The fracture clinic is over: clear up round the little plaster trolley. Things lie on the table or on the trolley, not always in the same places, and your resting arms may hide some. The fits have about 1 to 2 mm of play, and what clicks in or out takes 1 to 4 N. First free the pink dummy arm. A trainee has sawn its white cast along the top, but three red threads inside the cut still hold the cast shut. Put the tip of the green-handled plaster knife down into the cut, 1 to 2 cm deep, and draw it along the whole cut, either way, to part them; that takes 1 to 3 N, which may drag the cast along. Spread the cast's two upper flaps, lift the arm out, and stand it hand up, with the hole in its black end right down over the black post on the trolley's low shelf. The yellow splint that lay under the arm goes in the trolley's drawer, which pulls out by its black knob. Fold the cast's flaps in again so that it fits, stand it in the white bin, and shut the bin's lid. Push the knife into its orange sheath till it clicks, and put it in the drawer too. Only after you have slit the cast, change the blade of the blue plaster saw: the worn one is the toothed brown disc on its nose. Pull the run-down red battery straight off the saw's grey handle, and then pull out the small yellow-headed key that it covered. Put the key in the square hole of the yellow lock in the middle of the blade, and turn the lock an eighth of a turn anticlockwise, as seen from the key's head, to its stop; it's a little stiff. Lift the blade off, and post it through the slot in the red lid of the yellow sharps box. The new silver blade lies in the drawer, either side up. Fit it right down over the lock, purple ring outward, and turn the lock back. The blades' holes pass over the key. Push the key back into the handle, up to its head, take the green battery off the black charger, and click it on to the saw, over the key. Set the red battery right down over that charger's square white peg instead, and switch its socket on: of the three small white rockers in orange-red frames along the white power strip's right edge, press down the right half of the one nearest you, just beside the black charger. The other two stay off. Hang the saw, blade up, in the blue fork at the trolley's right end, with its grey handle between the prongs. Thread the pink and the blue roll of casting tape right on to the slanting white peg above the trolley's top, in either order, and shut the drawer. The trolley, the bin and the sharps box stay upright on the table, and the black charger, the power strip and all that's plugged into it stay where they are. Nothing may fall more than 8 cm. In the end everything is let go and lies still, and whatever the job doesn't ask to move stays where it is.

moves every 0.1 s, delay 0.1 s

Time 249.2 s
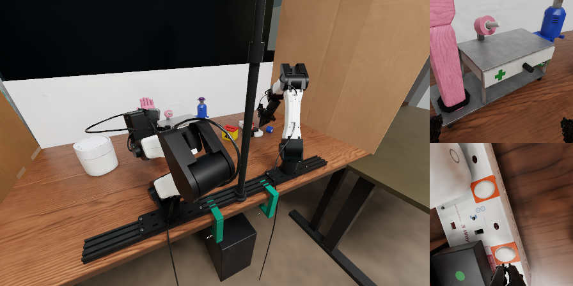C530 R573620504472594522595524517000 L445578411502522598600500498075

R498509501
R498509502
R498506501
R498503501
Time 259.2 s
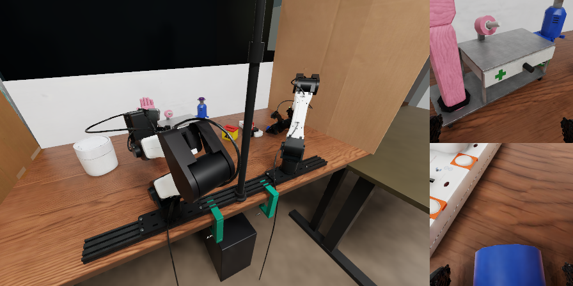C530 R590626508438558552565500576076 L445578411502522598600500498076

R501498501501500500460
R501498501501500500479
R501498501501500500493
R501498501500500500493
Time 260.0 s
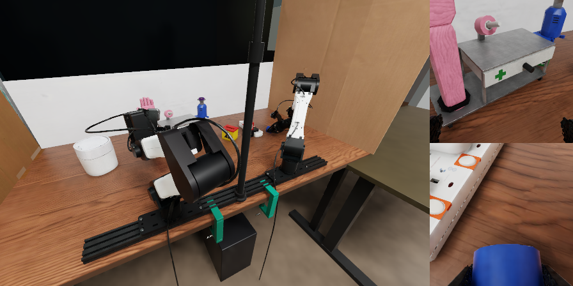C530 R590625506437559550565504576042 L445578411502522598600500498076

R478433488499501499490
R461443475493501500504
R450460463487502502500
R445475458483504502490
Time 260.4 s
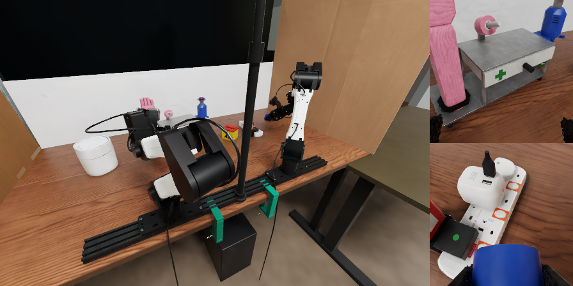C530 R581602502437560549564504577042 L445578411502522598600500498076

R445480458481506502490
R445481460481508502504
R445482461482509502500
R444485463481511502490
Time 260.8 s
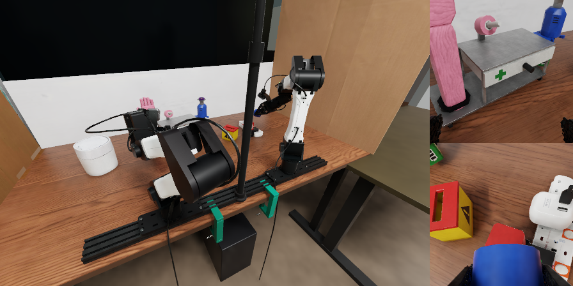C530 R560590490436565540564516575042 L445578411502522598600500498076

R443488465481512502490
R443492467481514502490
R443495468481515502504
R443497472481516502500
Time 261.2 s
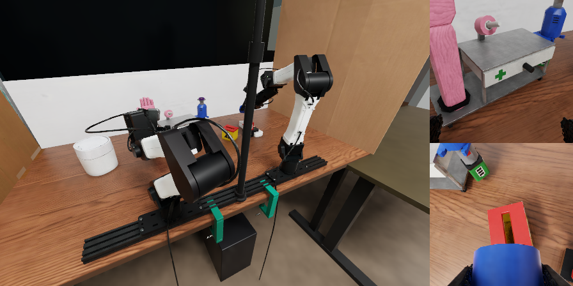C530 R537581478435568534565527571042 L445578411502522598600500498076

R443497477482517502490
R442495483485518502490
R439489490488519503504
R437491494489519503500
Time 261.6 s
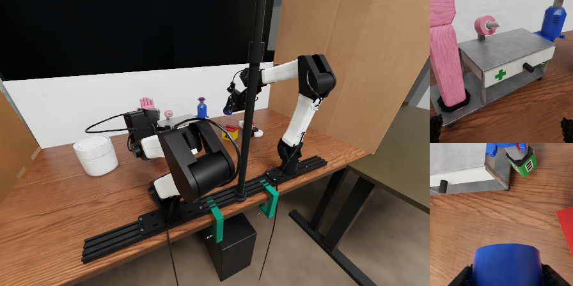C530 R514578466435571526569540561042 L445578411502522598600500498076

R435499497488519503490
R435503499488519504490
R433504500488519504504
R432505502489518505500
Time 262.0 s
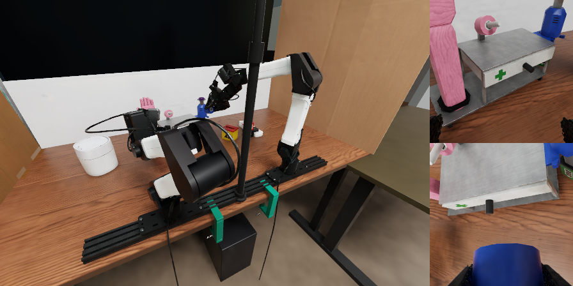C530 R490575460434571524572550549042 L445578411502522598600500498076

R430506503489518506490
R430510505489517507490
R429512506489516507504
R442512507491514506500
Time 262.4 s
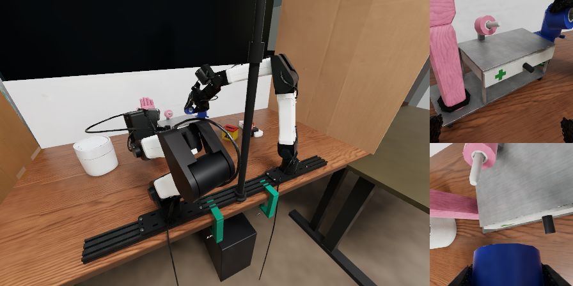C530 R465575456431568523572561534042 L445578411502522598600500498076

R454512508493513505490
R475508510496510502490
R488506511499508501490
R489511522501506499504
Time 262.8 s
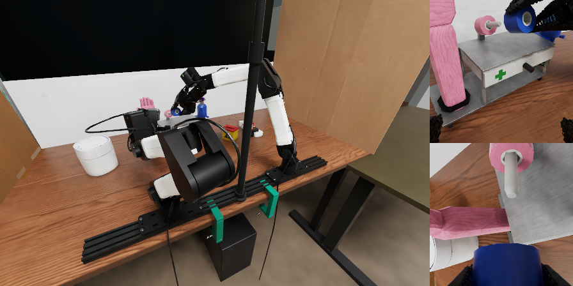C530 R451577456429566523570567523042 L445578411502522598600500498076

R484518533501505498500
R488520530501504497490
R498521522501503496490
R503515516501503497504
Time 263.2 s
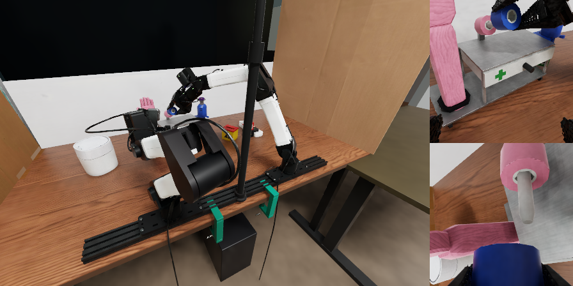C530 R445578460428566524570568521042 L445578411502522598600500498076

R502509514502503498500
R502509514502503498490
R502509514502503498490
R502509512502502498490
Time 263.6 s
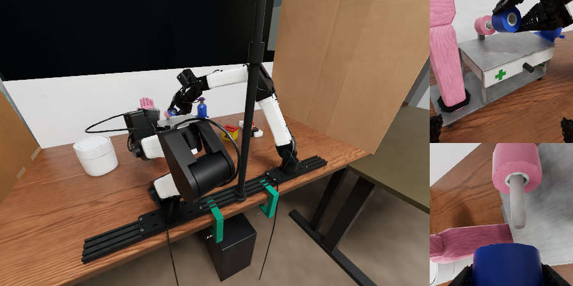C530 R446579461429566524570568521042 L445578411502522598600500498076

R502508509502502498504
R501503505
R500500502502500500490
hold
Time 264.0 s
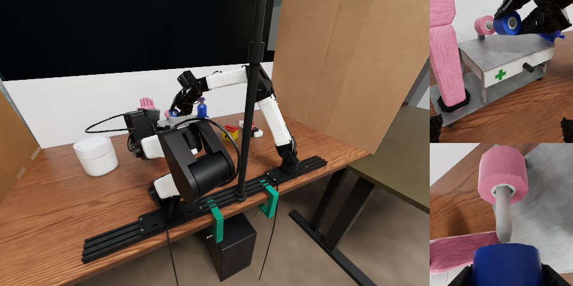C530 R446581463431567526572567520042 L445578411502522598600500498076

R500500500500500500504
hold
R500501499499500500490
R498502502
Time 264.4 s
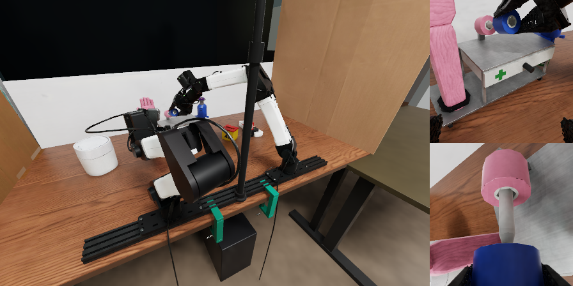C530 R446581463430567527572567521042 L445578411502522598600500498076

R496504504499499499504
R497504504
R499503502499499499490
hold
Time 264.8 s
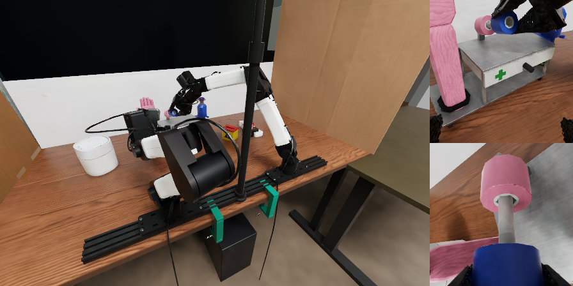C530 R445582465431567527572566521042 L445578411502522598600500498076

R499500498499499500504
R500500498
R500500498499499500490
R500501498
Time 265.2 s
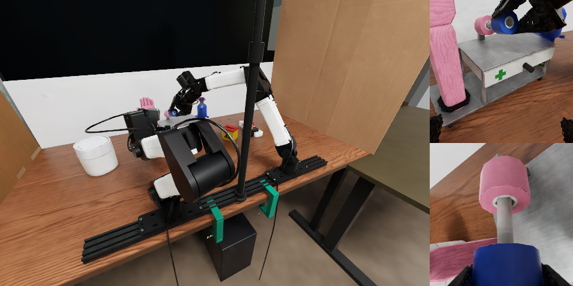C530 R445582465431567527572566521042 L445578411502522598600500498076

R499500498499499500504
R500500499
R499500499500499500490
hold
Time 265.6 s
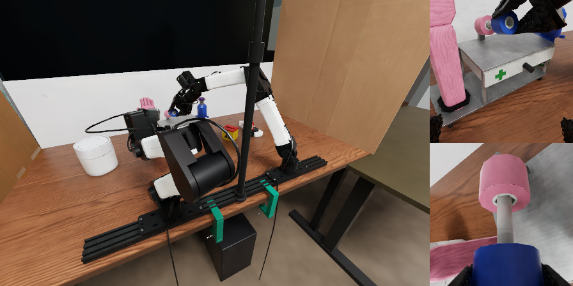C530 R445582465431567526572566521042 L445578411502522598600500498076

R500501500500500500504
R499501501
R498501502500500500490
R498502503
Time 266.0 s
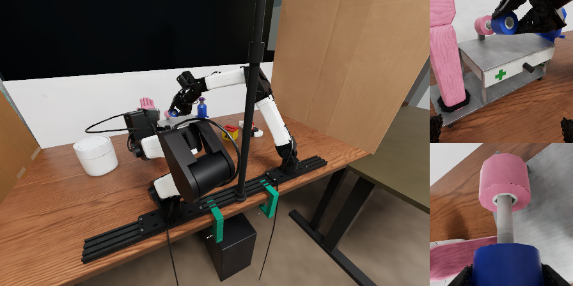C530 R445582465431567526572566521042 L445578411502522598600500498076

R498501503500500500504
R499501503
R499500503500500500490
R498500503
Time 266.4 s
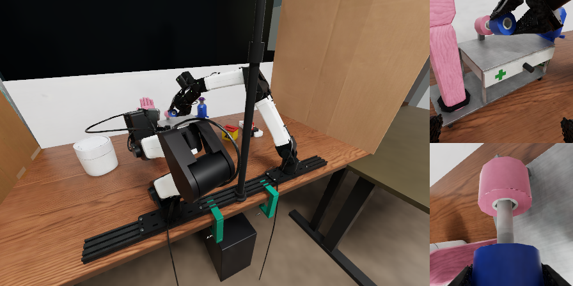C530 R444583466431567526572566521042 L445578411502522598600500498076

R498501504500500500504
R494504509
R491507514500500500490
R488508518
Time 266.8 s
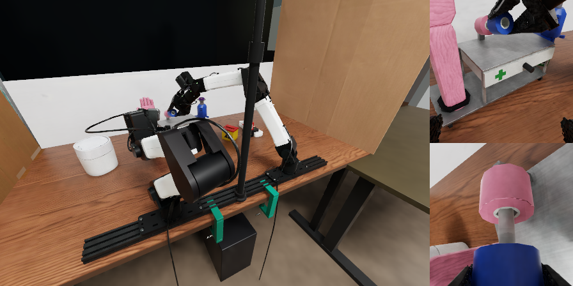C530 R443583468431567526572566521042 L445578411502522598600500498076

R488508518500500499504
R492504511
R496502504501500500490
hold
